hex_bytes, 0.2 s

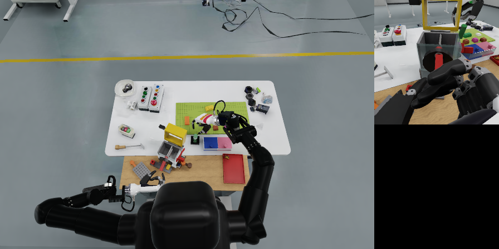R 57 1021 473, -57 65 -50, -67 -2 74, 34, tips -71 110 181, -80 172 201, -69 120 145, -87 120 134, -108 124 126. L -144 1013 228, 32 42 85, 94 -1 -35, 32, tips -1 139 171, 4 195 183, 17 143 132, 32 153 122, 53 161 116. Camera 1193, 0 89 45, 100 0 0

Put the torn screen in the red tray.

8647F173F7FC80D80292B8008008008008008008008008008008008008008008008008008008008008009CA800800800800800800800800800800800800800800800
